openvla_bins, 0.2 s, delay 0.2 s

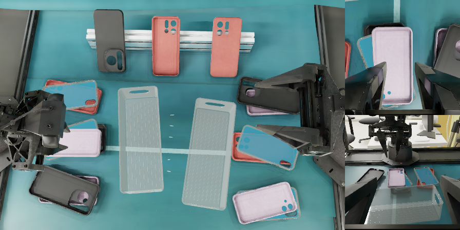R 159 -17 520, -100 -6 3, 6 -96 28, 69. L -234 49 654, 40 27 87, -3 96 -29, 30. Camera 790, -2 -28 -96

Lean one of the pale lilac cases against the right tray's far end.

128 128 128 128 128 128 253 125 133 136 129 113 133 108
